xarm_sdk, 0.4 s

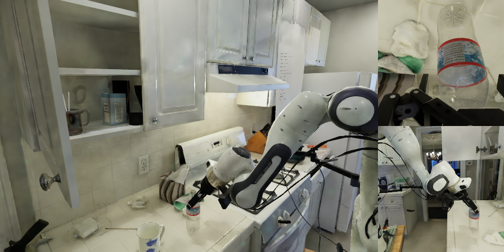R 592 -65 140, 58 -6 -81, 11 99 0, 88. Camera 251 659 667, 44 -87 -22, -89 -45 0
arm.set_servo_cartesian([592.4, -64.7, 140.4, 179.7, 35.9, 173.6])
arm.set_gripper_position(850)

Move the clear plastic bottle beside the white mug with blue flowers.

arm.set_servo_cartesian([595.1, -66.1, 139.8, 180.0, 36.1, 173.8])
arm.set_gripper_position(386)
